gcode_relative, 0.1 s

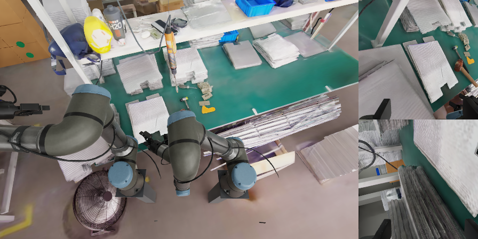R 251 251 116, 58 76 -29, -32 -12 -94, 88. L 246 647 422, 50 -51 -70, -12 -84 54, 87. Camera -192 -1 1055, 52 2 -85, 1 -100 -1

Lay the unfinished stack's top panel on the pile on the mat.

T1 G91 G1 X4.2 Y4.2 Z-0.3
